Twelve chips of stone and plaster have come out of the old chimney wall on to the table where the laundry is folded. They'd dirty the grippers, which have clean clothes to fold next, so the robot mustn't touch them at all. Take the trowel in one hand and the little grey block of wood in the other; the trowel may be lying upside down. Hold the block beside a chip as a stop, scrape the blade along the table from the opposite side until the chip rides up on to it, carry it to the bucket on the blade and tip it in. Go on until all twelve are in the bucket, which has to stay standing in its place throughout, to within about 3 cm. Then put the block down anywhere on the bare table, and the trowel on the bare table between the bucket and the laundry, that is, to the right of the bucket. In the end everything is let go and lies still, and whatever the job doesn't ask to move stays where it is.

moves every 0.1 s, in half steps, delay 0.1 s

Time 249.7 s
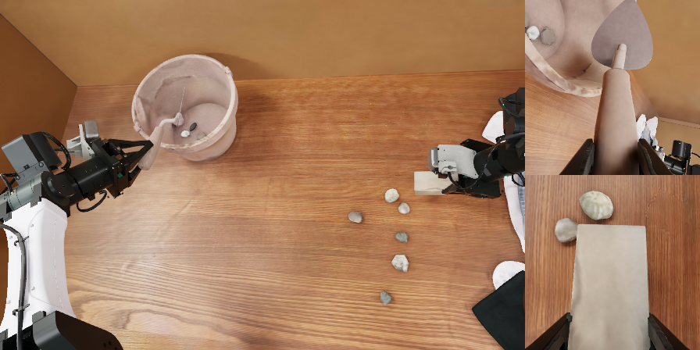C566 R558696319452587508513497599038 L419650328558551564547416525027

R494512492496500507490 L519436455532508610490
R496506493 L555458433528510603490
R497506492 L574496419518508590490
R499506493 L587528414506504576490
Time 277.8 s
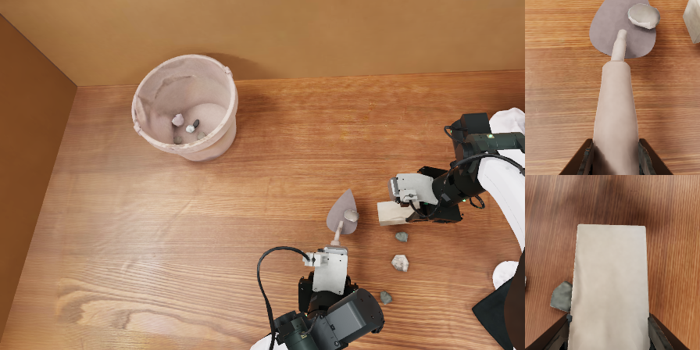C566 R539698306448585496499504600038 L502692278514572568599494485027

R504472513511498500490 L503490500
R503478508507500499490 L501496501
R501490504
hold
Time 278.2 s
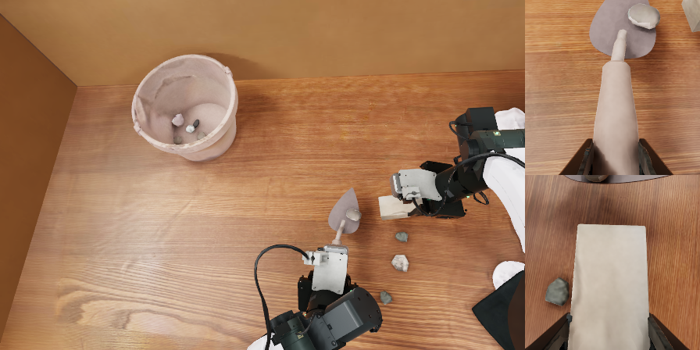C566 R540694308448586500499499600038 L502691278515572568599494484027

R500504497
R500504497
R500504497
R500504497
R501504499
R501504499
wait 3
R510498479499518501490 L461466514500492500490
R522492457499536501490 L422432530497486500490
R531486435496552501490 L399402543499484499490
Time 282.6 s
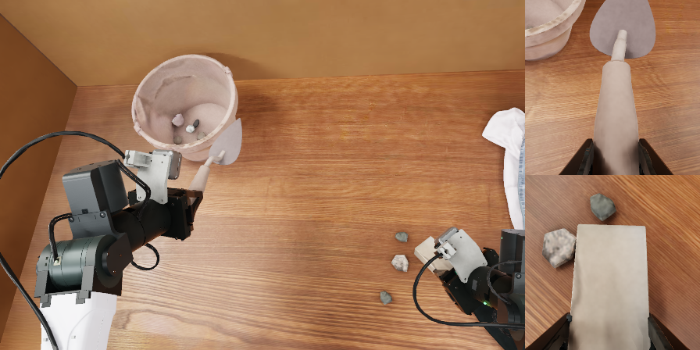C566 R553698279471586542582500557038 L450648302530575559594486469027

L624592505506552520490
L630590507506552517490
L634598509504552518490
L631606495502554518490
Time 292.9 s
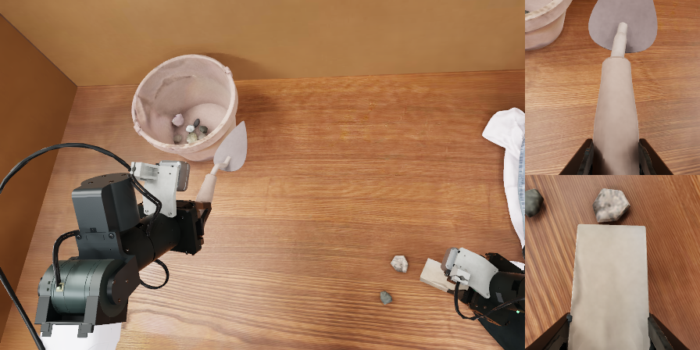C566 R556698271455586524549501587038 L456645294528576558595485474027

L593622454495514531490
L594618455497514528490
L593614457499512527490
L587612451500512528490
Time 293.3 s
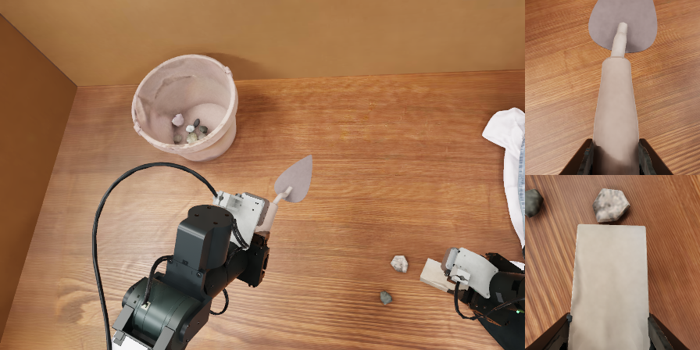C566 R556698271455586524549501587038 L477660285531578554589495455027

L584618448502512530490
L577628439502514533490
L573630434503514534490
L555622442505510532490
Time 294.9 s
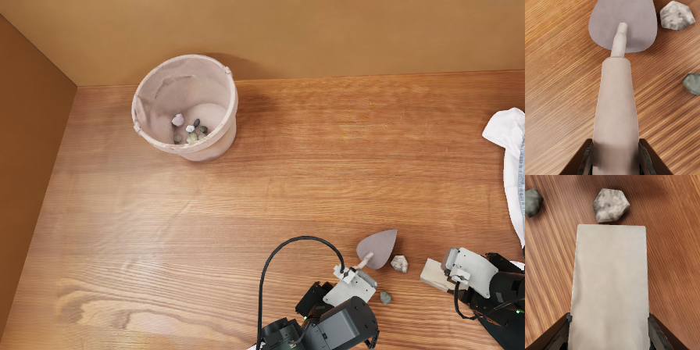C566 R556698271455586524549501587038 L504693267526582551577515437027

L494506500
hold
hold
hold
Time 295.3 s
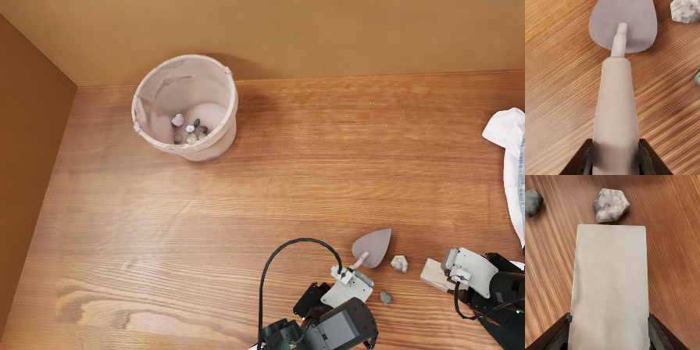C566 R556698271455586524549501587038 L503694267525582552577516438027

hold
R489512503 L504512496
R476524507 L507522490501502499490
R473530504 L508528489
R476530502 L506526491
R489522500 L507524496
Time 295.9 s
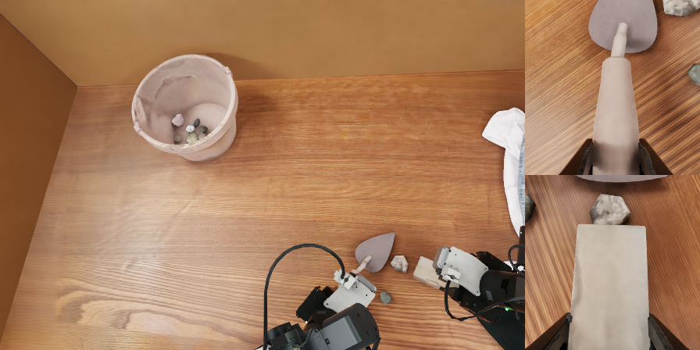C566 R552702273455585526548499588038 L505698265526582552576516437027

R493514499 L511524497
R497508497 L507516496
R497504500 L503512494
L507510490
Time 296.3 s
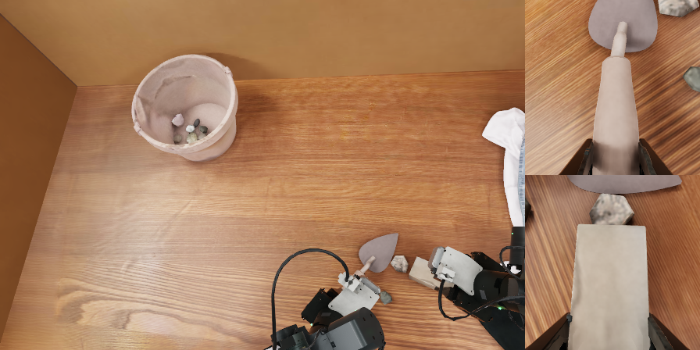C566 R552703273455586525549501587038 L506699265526580553577516438027

L517510486
L524510481
L531508480
L537504480494504500490
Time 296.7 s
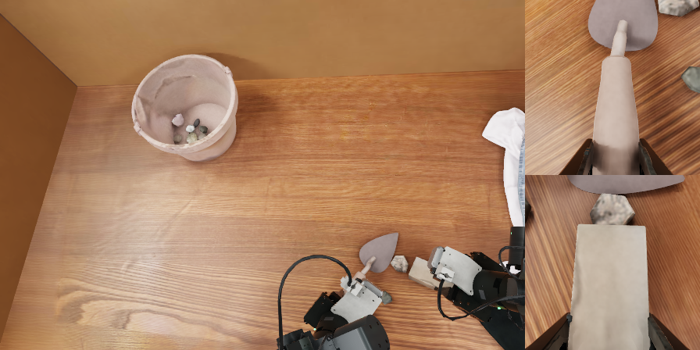C566 R551704273455586525549501587038 L508700264524579556578519441027

L539502477493506499490
L541500476491506497490
L542500474491506497490
L544498476491506497490
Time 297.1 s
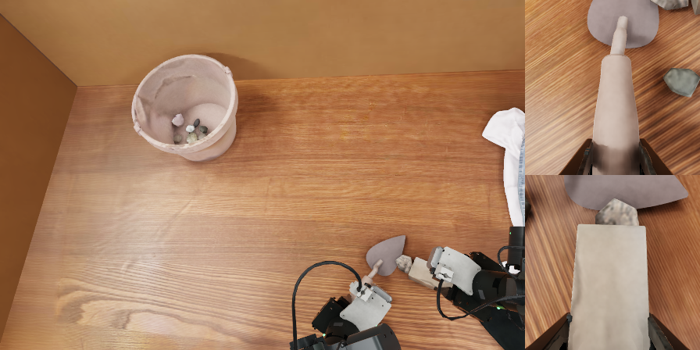C566 R551704273455586525549501587038 L512701261523580556578519440027

L545498477493506496490
L538496481494506497490
L531496486494504497490
R504488499 L524490490493506493490
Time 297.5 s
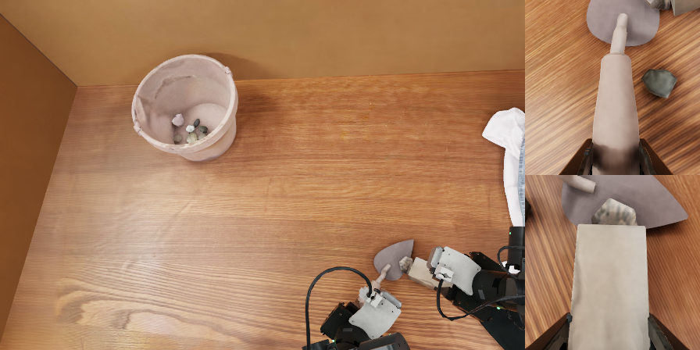C566 R551704273455586525549501587038 L514701260522580556578519441027

R507478496 L520484491490508487490
R517464494 L511478497487508482490
R527452496507500499490 L501474501484508476490
R534446505514498497490 L490466507481508470490
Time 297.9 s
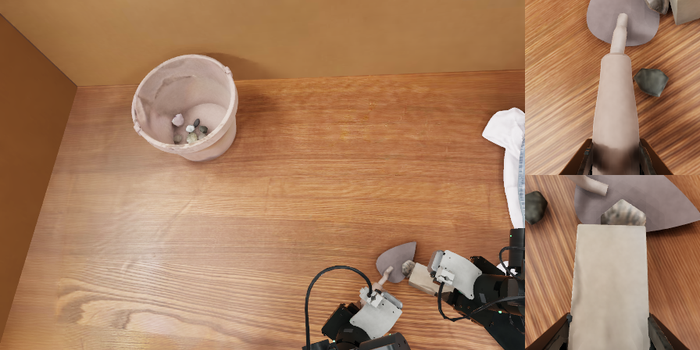C566 R552703268454587518550508586038 L515700259527581552578512439027

R538442515518496496490 L482462513483506466490
R533450518518494496490 L482454513486508472490
R527458515517494497490 L483448509490510482490
R520466517516496498490 L494458503494510489490
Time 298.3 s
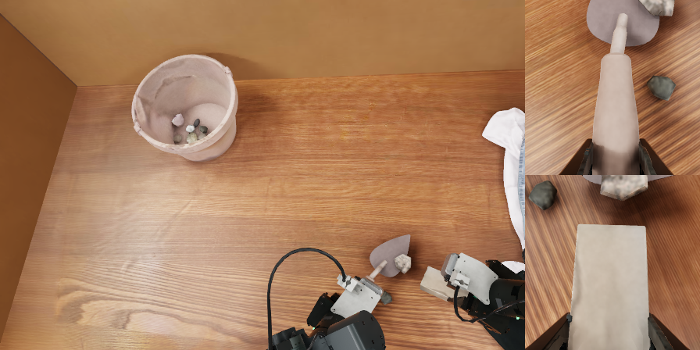C566 R556699267455587520550506586038 L510695262537581546580497440027

R514468520516496498490 L501472499497510492490
R510470521516496498490 L507482499499508493490
R507470521516496498490 L504486499499506496490
R509470520514498500490 L504484501500506494490
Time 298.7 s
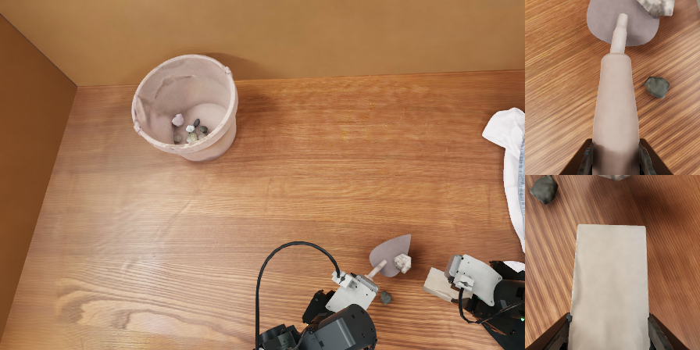C566 R557698267455587520549505587038 L510694262539581544579495439027

R509470520514498500490 L503484503501506496490
R506476517511498500490 L503486503501504496490
R500486511507498501490 L503490500
R499494504 L501496499
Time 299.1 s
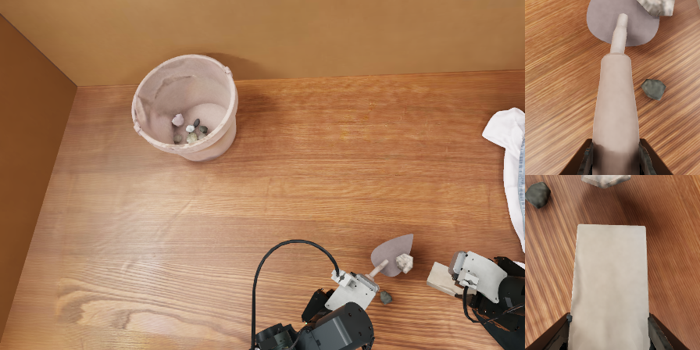C566 R558695269456586525549500587038 L510692262541580544578494437027

hold
hold
hold
hold
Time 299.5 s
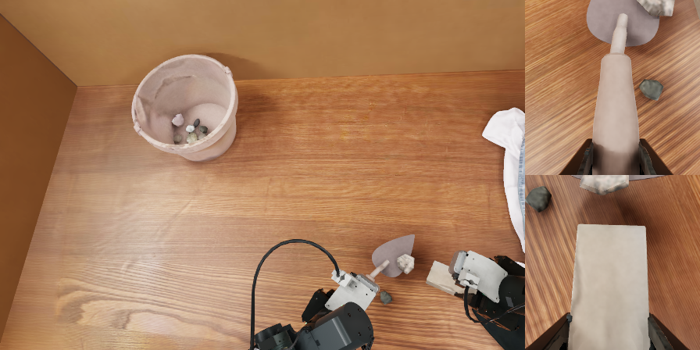C566 R558695269455586525548500587038 L510692262542580544577494437027

hold
R487492482500508500490 L461472517499482501490
R474486466500514500490 L420444533496464501490
R461486448497520500490 L403412553499450496490
R453500434489522503490 L411394567504442490490
R454514430484524504490 L419386577507440490490
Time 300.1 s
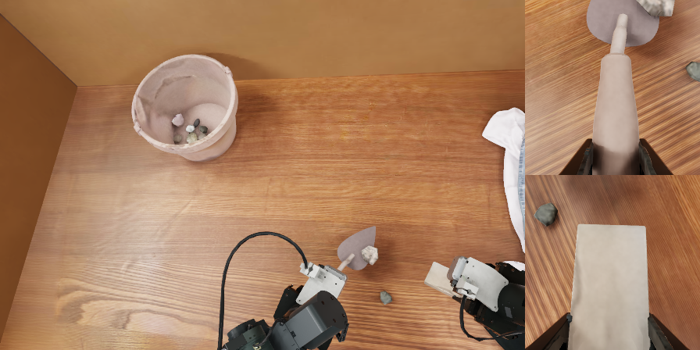C566 R553689265457584533553494585038 L492684266528584546589496454027

R458522434484528504490 L414390579506440491490
R460530432483530503490 L412394581506440494490
R460536432483530503490 L409394584506440494490
R468544441483530500490 L410394588507442496490
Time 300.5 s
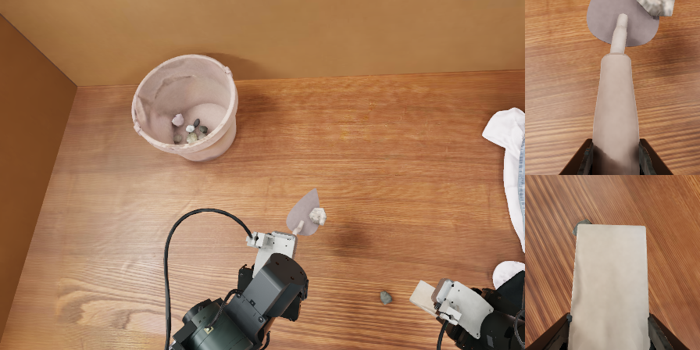C566 R545688256459583537560494580038 L476669277512585551599495484027

R477552446483530500490 L409398593506442497490
R491560463483526500490 L409416598503450500490
R503566477484522499490 L406428604501454501490
R507554484486516497490 L403446610501468499490
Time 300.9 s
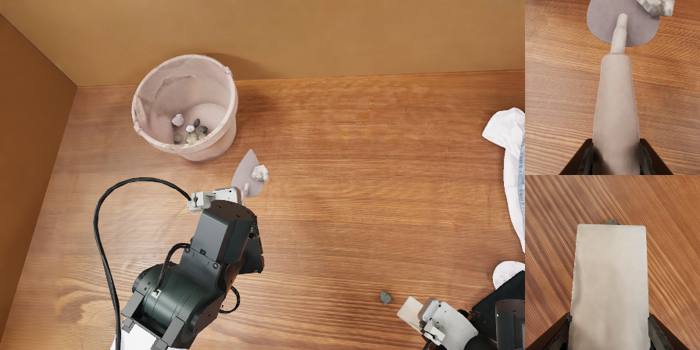C566 R541692252461583540567495574038 L459654292497585553599494515027

R507544482484510496490 L405458614501480499490
R506532486487508496490 L406474615500494497490
R504530487490506496490 L411482620500504494490
R504530487490504496490 L425488608501510476490
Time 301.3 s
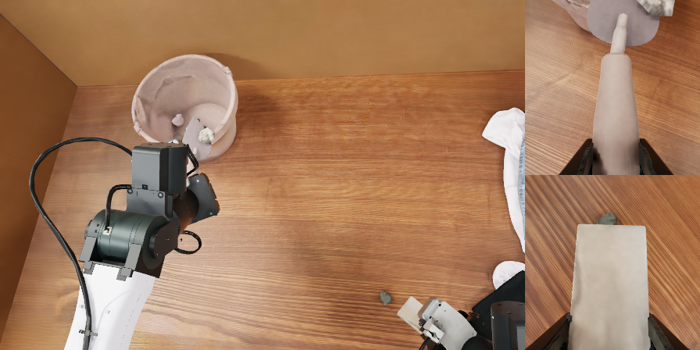C566 R542694251462584540569497572038 L437649311491585551595492530027

R506530486490504496490 L439488600504512456490
R504526487491504497490 L465488575506510422490
R504514493494502497490 L488488558506510394490
R503506497 L506494545507512373490
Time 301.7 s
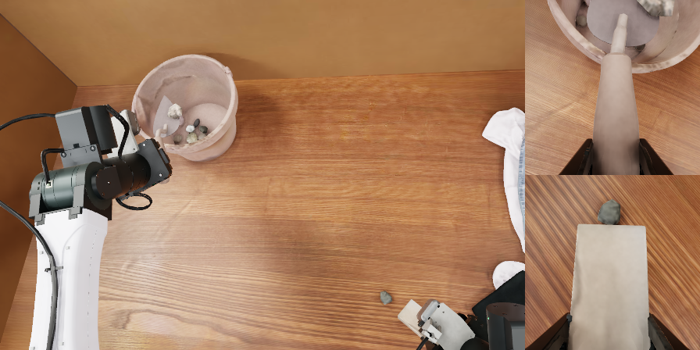C566 R542697250464586537570499571038 L423649322519583552585460533027

L516492547510510361490
L527490541510508370490
L527480538513508381490
L531464522514510429490
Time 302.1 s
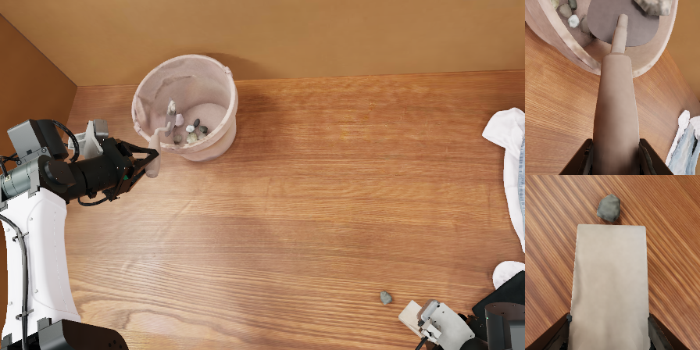C566 R542697250464586537570499571038 L421652327556562555554423533027

L531462503510510470490
L527456484510512530490
L520446472512512573490
L531442449521522596490
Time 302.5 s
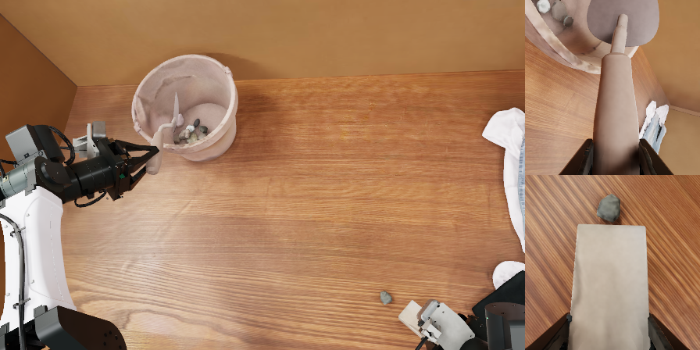C566 R542697250464586537570499571038 L424651324556564552556424534027

L536442429528532603490
L547474401522540592490
L556516381511544581490
L564542381503548571490
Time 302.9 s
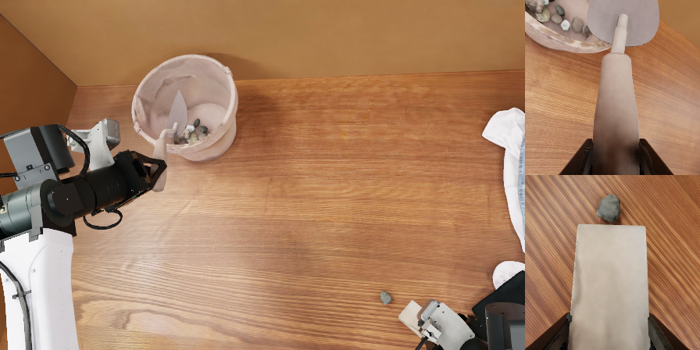C566 R542697250464586537570499571038 L433641308531578555590457510027

L567546383503550565490
L573558398506552554490
L574572407509552542490
L580588422509552534490
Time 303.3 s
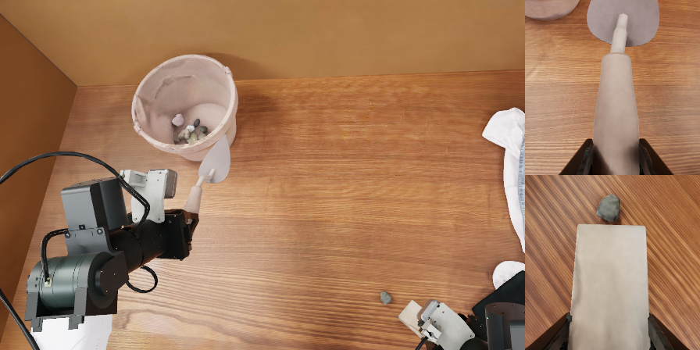C566 R542697250464586537570499571038 L447649288523583551597485481027

L586594427507552527490
L591596430507552524490
L591594433506550523490
L593592434506548523490
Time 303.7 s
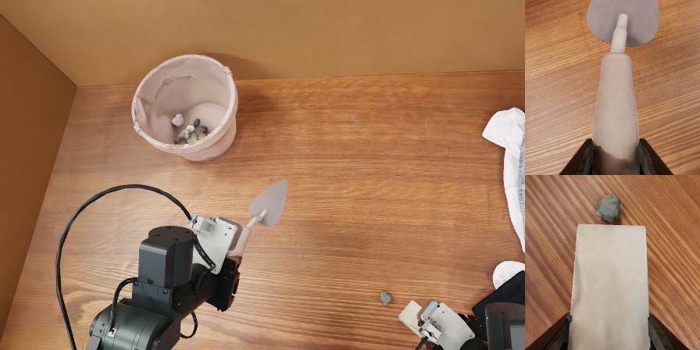C566 R542697250464586537570499571038 L464665275528583547587499451027

L593590437507546521490
L596590440507542521490
L596588443507538521490
L580586453506528520490
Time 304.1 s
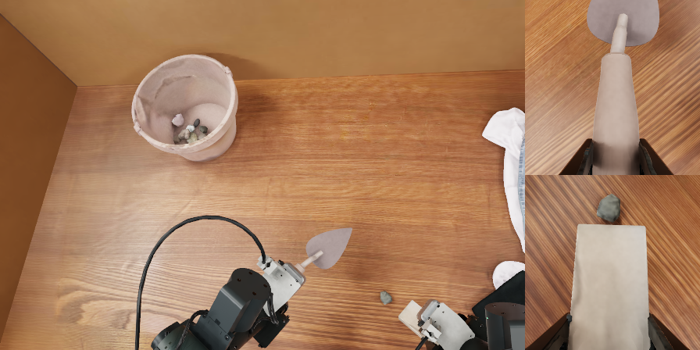C566 R542697250464586537570499571038 L483678263536583542566510425027

L563588461504520518490
L538580476502506513490
L522576483500498508490
L506552491499494507490
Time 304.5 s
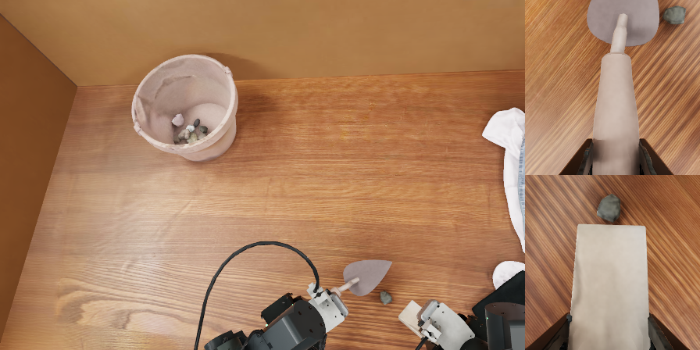C566 R542697250464586537570499571038 L493690258536584540555515418027

L497532494499492507490
L497516497499494504490
L499514499500494503490
L499514499
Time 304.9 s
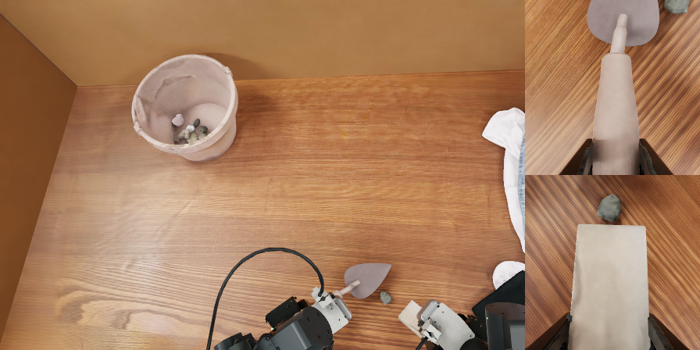C566 R542697250464586537570499571038 L492692257534585540556516419027

L499514499
L499512499
L499508499
hold
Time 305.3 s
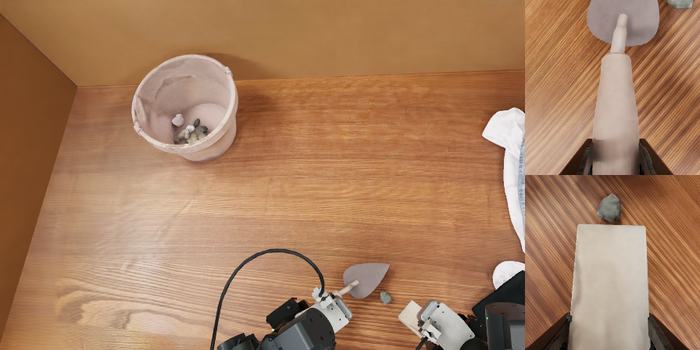C566 R542697250464586537570499571038 L492694257532585541558516420027

hold
hold
hold
R489512509 L499512499
R479526513 L497524497
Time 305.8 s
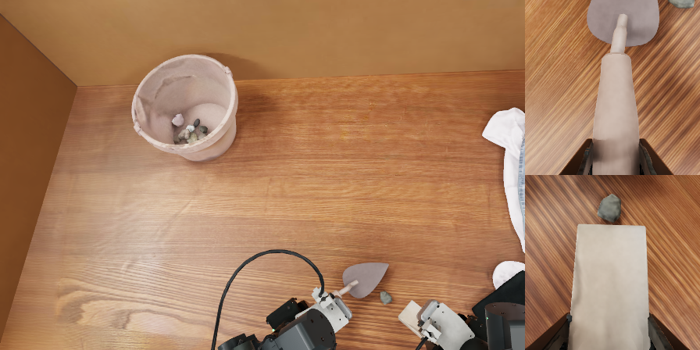C566 R541697252463585538568497573038 L492695257533585541558516420027

R477536512 L497530494
R489546500490508499490 L500528492
R500538497491510497490 L506524491
R504528496494510497490 L507522490
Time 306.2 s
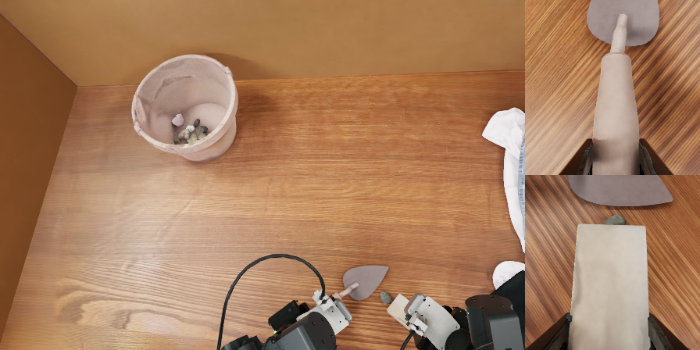C566 R538701253462585537568499574038 L493699256533585541557517420027

R504520493496508499490 L504516490
R506514494497506497490 L500512492
R506512494497506497490 L504510484
R504512496497506497490 L511510477
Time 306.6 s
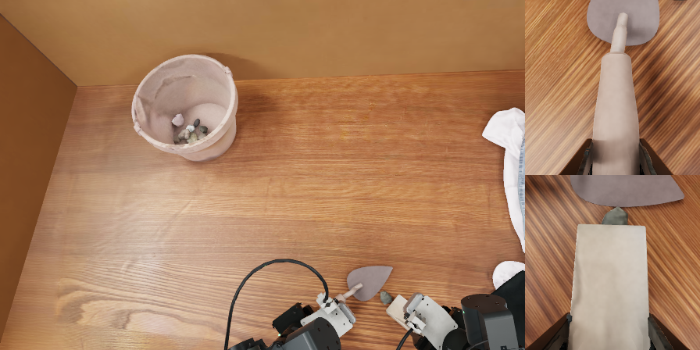C566 R538702253463585536569500573038 L494699255533584543559518421027

R504512496497506497490 L518510473
R504510496 L522508472496504501490
R504506499 L527506467493506501490
L532504464492508500490
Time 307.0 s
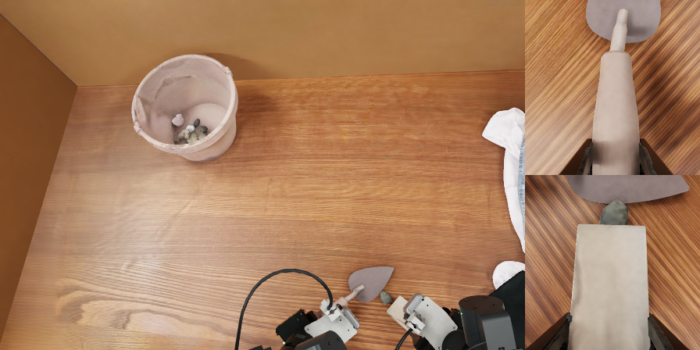C566 R538704252464586536570500571038 L496701253531583546560520423027

L535500464490508499490
L535498467491506497490
L531496474493506499490
L525494480493506499490
